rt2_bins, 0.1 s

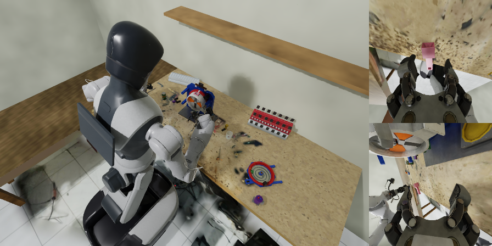R 434 -52 147, 38 68 -63, -10 -64 -76, 100. L 314 361 107, 8 2 -100, 36 -93 1, 65. Camera -269 -590 1164, 47 43 -77, 67 -74 0

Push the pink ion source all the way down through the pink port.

0 128 128 128 128 128 128 43 128 129 126 127 130 127 115
